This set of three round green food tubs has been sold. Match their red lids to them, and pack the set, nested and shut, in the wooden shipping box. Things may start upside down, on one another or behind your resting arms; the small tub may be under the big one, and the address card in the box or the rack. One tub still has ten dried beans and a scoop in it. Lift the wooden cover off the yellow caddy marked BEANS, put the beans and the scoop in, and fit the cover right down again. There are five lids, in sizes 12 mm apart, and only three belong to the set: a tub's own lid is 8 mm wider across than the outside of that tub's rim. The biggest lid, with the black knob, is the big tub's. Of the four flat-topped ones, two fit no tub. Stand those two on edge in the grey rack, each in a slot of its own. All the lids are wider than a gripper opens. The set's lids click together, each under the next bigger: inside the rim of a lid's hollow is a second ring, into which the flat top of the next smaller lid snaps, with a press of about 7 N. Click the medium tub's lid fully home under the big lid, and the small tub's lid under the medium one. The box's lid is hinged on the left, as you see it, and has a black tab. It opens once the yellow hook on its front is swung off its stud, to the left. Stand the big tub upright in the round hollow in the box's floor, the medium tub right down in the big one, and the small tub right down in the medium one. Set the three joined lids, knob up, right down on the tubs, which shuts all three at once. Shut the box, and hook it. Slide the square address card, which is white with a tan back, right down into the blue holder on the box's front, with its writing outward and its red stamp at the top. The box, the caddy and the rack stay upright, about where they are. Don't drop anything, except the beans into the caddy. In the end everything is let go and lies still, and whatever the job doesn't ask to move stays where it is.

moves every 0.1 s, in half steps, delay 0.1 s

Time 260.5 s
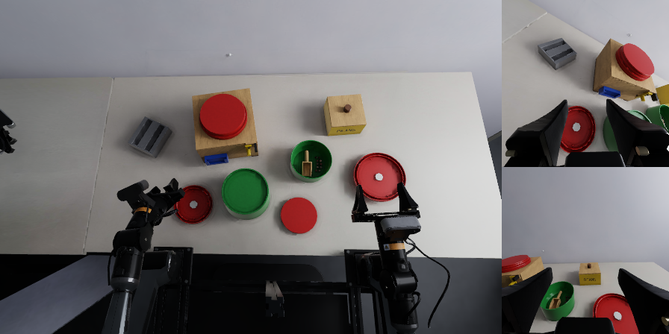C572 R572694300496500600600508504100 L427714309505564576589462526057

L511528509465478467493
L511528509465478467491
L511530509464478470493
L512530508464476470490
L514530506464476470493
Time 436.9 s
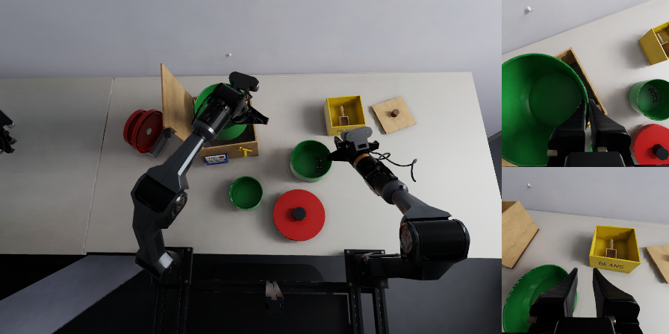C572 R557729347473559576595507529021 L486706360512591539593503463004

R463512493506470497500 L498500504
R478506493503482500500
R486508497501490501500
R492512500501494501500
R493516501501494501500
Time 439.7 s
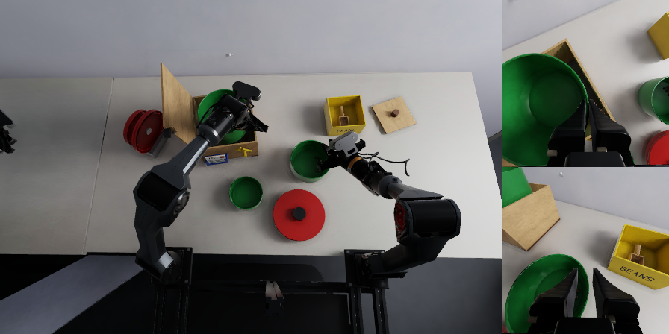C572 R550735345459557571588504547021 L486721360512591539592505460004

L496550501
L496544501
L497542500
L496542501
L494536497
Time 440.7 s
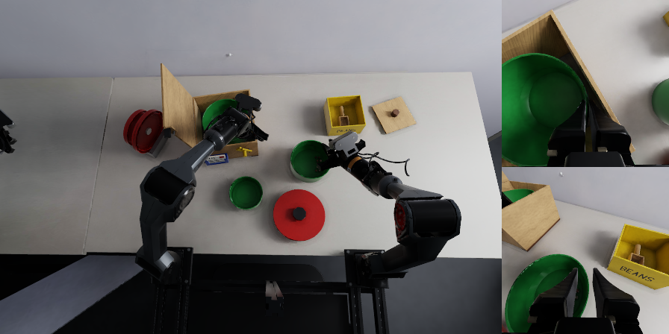C572 R550735345459557571588504547021 L486734361512591539592505460004

L494522497
L492522494496496501497
L489522491494496503497
L489520491494498503497
L490520493494498503497
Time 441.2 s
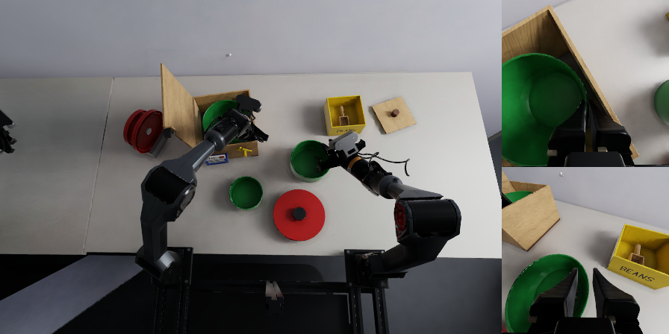C572 R550735345459557571588504547021 L486736361512591539592505461004

L490518493494498503497
L492518491496496501497
L492518491496496501497
L490518493494496503497
L493512495
L494510497
L496510496
L496510496
L496510496
L496508496
L497508494
L499508496
L497508497
L496506496
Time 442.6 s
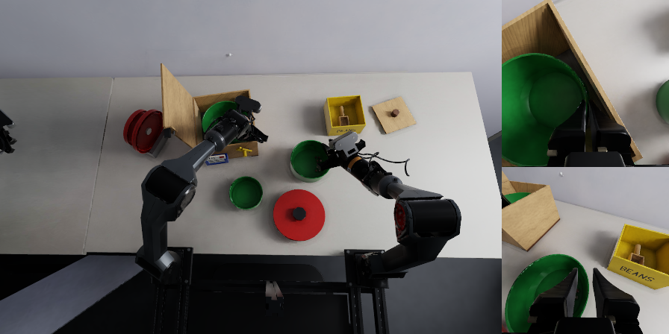C572 R550735345459557571588504547021 L485736361511592539592505461004

L500502497500500500497
L501498499
L500496500501500499514
L500496500501500499508
L500494500
L503490503
L503488503
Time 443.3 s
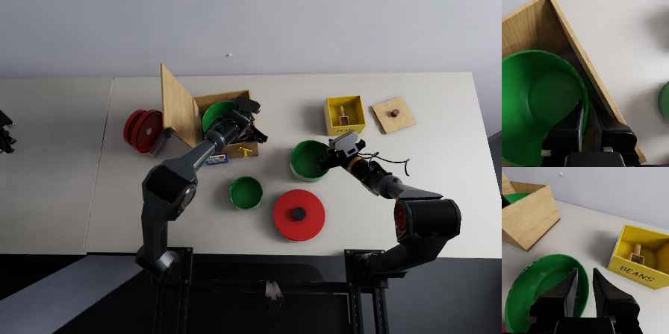C572 R550735345459557571588504547021 L485738360510592538592505462012

L503488503
L503488503
L503490503
L503490503
L503490503
L501490501
L501492501
L501492501
L501494501
L501494501
L501494501
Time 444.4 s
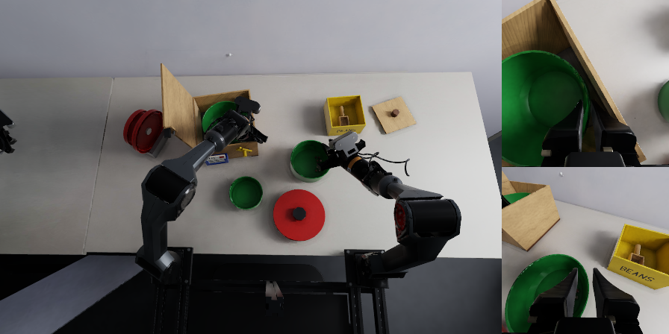C572 R550735345459557571588504547021 L485737360511592538592505462011

L501496501
hold
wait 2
R498516504
R498528507
R497536508
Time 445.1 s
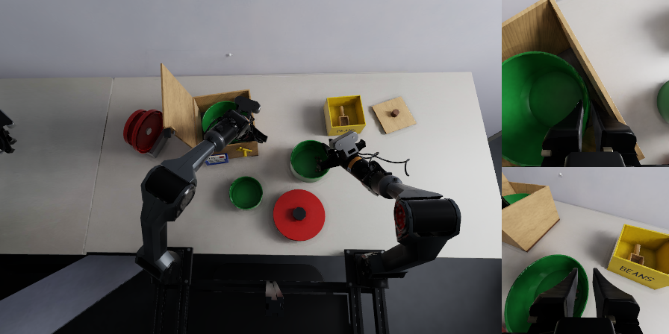C572 R550736346459557571588505547021 L485737360511592539592505462011

R497528506
R496524504
R493524504
R493524504
R493524504
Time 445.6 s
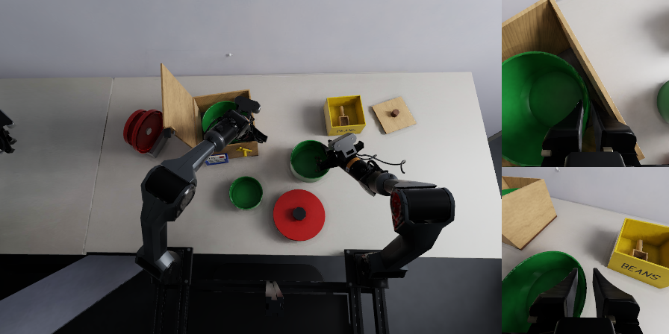C572 R550741347460557572589505546021 L485737360511592539592505462011

R493524504
R493524504
R493518504
R494510503
R494506503
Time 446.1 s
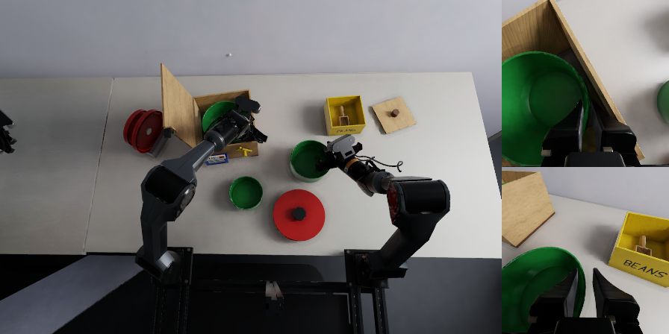C572 R550744347460557571589505546021 L485737360511592539592505462011

R494506503
R494506503
R494506503
R494504503
R496500504
R498498504
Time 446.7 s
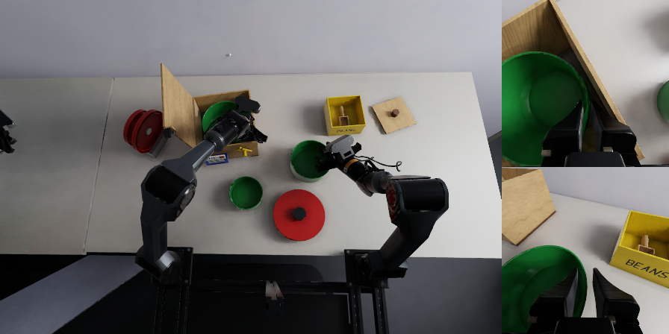C572 R550745347459558571588505547021 L485737360511592539592505462011

hold
hold
R500500500499502501479
R499500499499502499479
R500500500499502499492
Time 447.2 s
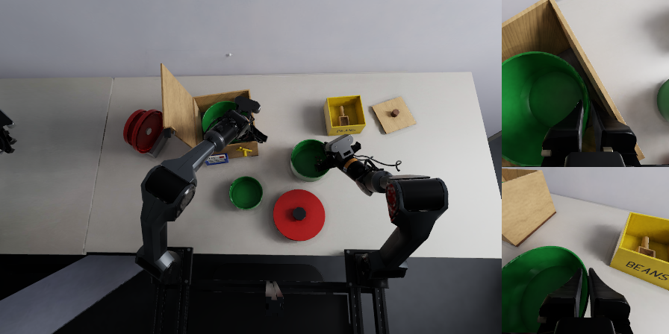C572 R549745348459557571588505547009 L485737360511592539592505462011

R501502499499500499493
R500502497499500499493
hold
R501482499 L500482500
R499462499 L500462500
R494434514507496496493 L497430494
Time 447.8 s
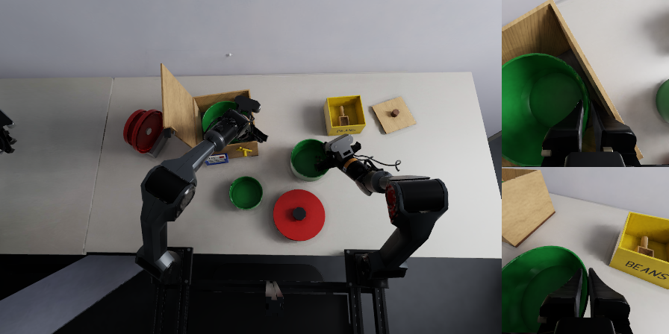C572 R550744347461559571589504546008 L485734361512591540592505462011

R486412532516494494493 L495408486498500504500
R479394554527490488494 L494404449502506514500
R476386568535490484494 L493410416508512523500
R487396566532492481494 L498434404510514523506
R498410559528496480494 L501458407508512520506
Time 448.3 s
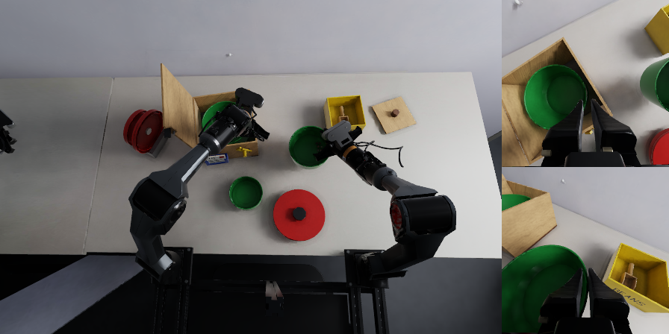C572 R546727357462553576585487552008 L487713352509589546589514456014

R506420554522500480494 L502474414505512517500
R504442537518500487494 L498488439502506514500
R515444537515504486494 L498490439504508513500
R527442541515506484494 L497488429505508512500
R536434548515508481494 L499484416507512513500
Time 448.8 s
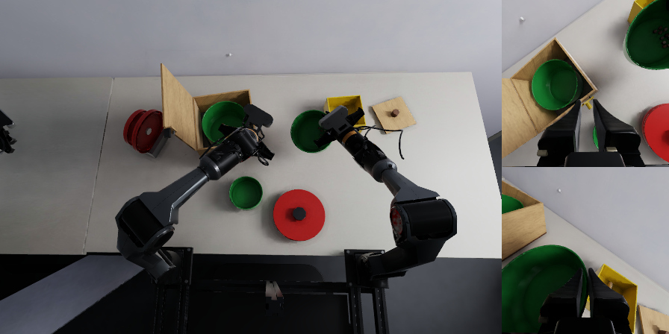C572 R549719364468551580582472550008 L489708340507587550584522450017

R527442535512506486494 L497490438504508510500
R534444534512508486494 L493490439507508510506
R545444534511510482494 L489488432509510510506
R556438540512512478494 L488484419512512510500
R544446530511510485494 L487490441508508509500
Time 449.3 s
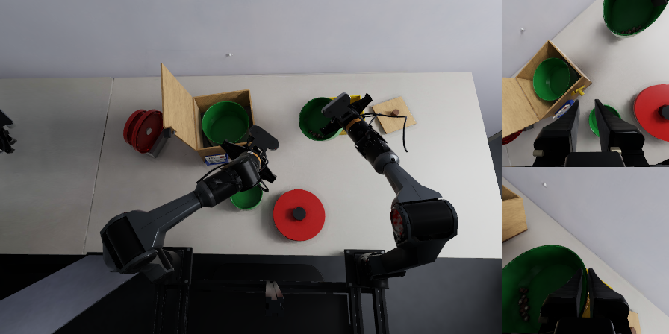C572 R555712372479551583578458545008 L491703325509583555577528443022

R547448527508512485494 L483490443511510509500
R554448529506514483494 L480488434514512509500
R565442532505516479494 L476484421518516508500
R550454525506512486494 L478490447511510506500
R556464522501512483494 L472490449514510503500
